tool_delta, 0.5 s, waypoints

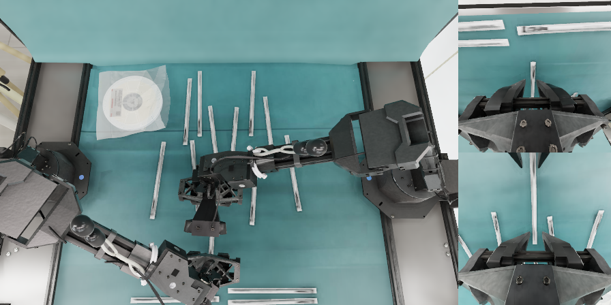R -48 761 96, -2 98 -20, -100 -1 6, 26. L -48 759 -44, 3 98 20, -100 2 5, 26. Camera 796, 0 96 29, 100 1 0

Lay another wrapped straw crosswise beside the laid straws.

R496497520501500500501 L501506526498499500501
